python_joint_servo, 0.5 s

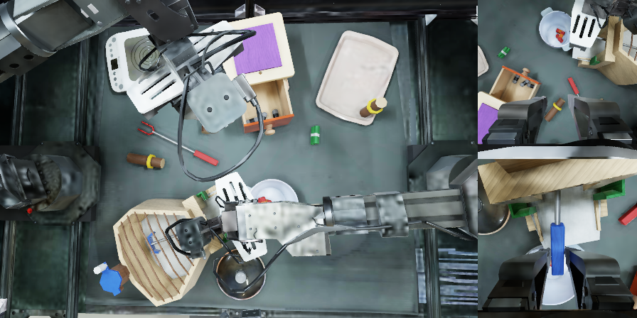R joints 6 25 -11 2 68 -14, -59 19 109, -4 10 -99, 94 34 0, 14. L joints 25 10 -20 -20 95 74, 117 67 282, -29 -19 -94, -61 79 3, 26. Camera -1 5 702, 9 3 -100, 0 -100 -3
right.servo_j([0.099, 0.436, -0.192, 0.031, 1.195, -0.243])
right.gripper.move(0.014)
left.servo_j([0.443, 0.168, -0.341, -0.354, 1.662, 1.286])
left.gripper.move(0.026)

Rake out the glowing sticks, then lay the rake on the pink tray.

right.servo_j([0.076, 0.393, -0.106, 0.019, 1.190, -0.307])
right.gripper.move(0.000)
